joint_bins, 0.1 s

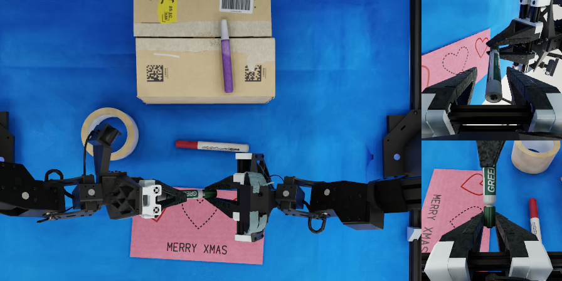R joints 13 7 45 32 -26 -23, -64 -18 84, 1 86 -51, 100 -1 0, 13. L joints -14 0 50 -31 -22 -68, -63 48 118, -1 -86 -51, 0 -51 86, 40. Camera 10 -4 851, 3 -2 -100, 0 -100 2

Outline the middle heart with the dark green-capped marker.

128 128 128 128 128 128 0 128 128 128 129 128 127 184
